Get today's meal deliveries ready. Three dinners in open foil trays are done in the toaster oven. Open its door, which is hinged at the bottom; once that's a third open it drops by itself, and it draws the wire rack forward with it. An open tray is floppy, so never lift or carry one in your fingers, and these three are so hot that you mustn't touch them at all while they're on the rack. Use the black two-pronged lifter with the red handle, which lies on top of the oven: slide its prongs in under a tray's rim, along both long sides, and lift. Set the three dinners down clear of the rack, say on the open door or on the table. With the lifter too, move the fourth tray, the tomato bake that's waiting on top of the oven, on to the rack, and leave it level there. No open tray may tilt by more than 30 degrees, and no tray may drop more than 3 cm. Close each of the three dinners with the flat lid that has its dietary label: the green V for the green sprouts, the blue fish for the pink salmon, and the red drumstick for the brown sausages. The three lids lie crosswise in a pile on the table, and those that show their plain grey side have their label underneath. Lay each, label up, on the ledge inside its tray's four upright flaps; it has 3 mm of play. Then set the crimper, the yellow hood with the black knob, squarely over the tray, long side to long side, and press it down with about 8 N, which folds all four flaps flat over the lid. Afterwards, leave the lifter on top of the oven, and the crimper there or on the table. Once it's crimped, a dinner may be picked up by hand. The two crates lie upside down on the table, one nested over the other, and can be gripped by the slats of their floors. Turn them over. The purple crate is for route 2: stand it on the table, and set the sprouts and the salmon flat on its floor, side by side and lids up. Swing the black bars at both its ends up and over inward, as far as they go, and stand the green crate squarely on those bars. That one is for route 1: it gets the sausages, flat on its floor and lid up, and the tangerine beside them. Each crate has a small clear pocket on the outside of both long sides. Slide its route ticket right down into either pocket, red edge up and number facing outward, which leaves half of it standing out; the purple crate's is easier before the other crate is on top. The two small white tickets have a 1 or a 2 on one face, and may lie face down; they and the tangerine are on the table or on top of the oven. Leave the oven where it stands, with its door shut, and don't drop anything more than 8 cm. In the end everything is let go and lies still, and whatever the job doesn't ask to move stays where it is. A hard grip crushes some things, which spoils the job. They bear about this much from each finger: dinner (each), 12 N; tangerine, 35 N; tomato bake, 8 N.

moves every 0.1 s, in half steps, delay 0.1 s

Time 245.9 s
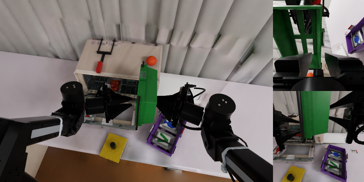C558 R515622320410507543505404526016 L498637326598509518495597475029

hold
hold
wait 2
L510502503
L523504505
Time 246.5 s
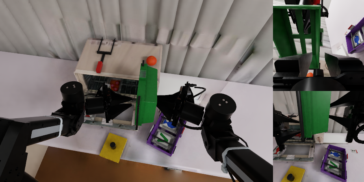C558 R515621320410507543504403525016 L498637326598509518495597475029

L527504507
L523504507498500498500
L519502508
L517500504
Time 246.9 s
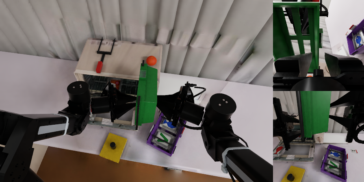C558 R515621320410507543504403525016 L503638327598509518495597475029

L515500504
L514502502
L514502502
L512502503
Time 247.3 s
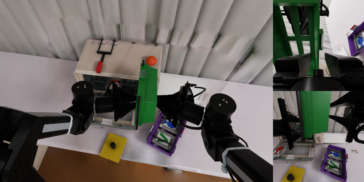C558 R515621320410507543504403525016 L506638328598509518495597475029

L506500503498500500470
L500500502498500500470
L500502500498500500484
L500504498498500500494
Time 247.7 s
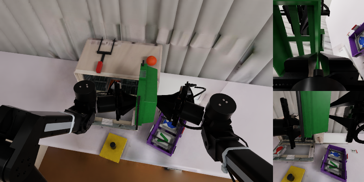C558 R515621320410507543504403525016 L507638328598509518496597476007

L498504498498500500494
L500504500498500500494
L500502500
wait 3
R500500500500500500515
R500500500500500500515
R500500500500500500512
L500494500
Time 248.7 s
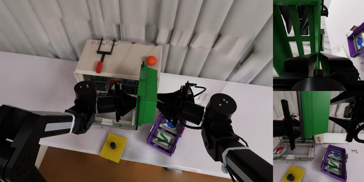C558 R515621320410506543504403524029 L507639328598510517495596473007

R500504500 L500494502
L500494502
R500504500 L500494500
R521504489 L502498500505504505494
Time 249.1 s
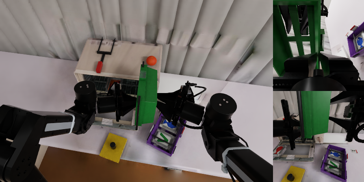C558 R515621320410506543504403523029 L507639328598510517495596474007

R542504481498498496500 L506500499508506513494
R557512475502496482500 L512508497513510525494
R559522471502494469500 L517516494516512532494
R553528475503494461500 L519522492517514538494
